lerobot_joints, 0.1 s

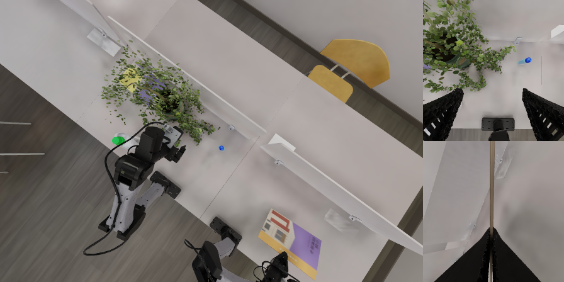R joints -85 55 46 -47 -49 6, 148 -444 214, 79 -30 -54, -62 -38 -69, 5. L joints 13 77 98 -84 6 10, 272 277 315, 46 0 -89, 2 -100 1, 94. Camera 329 123 957, 6 4 -100, 60 -80 0
{"right_j1.pos": -84.7, "right_j2.pos": 55.4, "right_j3.pos": 46.2, "right_j4.pos": -46.9, "right_j5.pos": -49.3, "right_j6.pos": 6.4, "right_grip.pos": 5, "left_j1.pos": 13.0, "left_j2.pos": 76.9, "left_j3.pos": 98.3, "left_j4.pos": -84.3, "left_j5.pos": 6.2, "left_j6.pos": 9.8, "left_grip.pos": 100}

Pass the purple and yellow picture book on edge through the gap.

{"right_j1.pos": -76.4, "right_j2.pos": 46.4, "right_j3.pos": 40.0, "right_j4.pos": -33.0, "right_j5.pos": -47.5, "right_j6.pos": 16.9, "right_grip.pos": 0, "left_j1.pos": 13.0, "left_j2.pos": 76.9, "left_j3.pos": 98.3, "left_j4.pos": -84.3, "left_j5.pos": 6.2, "left_j6.pos": 9.8, "left_grip.pos": 100}
